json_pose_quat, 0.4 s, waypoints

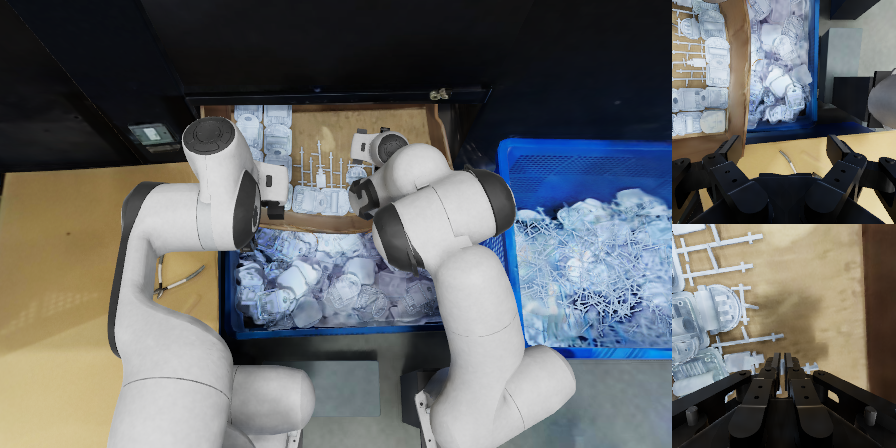R 669 -66 433, 49 0 -87, 86 -14 48, 5. L 327 220 756, -1 -1 -100, -100 -1 1, 85. Camera 3 51 1622, 35 1 -94, 0 -100 -1
{"right": {"position": [0.669, -0.066, 0.433], "rotation": [0.163, 0.732, 0.634, 0.192], "gripper": 0.005}, "left": {"position": [0.327, 0.220, 0.756], "rotation": [0.006, 0.709, -0.705, 0.001], "gripper": 0.085}}

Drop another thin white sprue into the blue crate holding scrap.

{"right": {"position": [0.570, -0.084, 0.512], "rotation": [0.108, 0.713, 0.680, 0.129], "gripper": 0.000}}
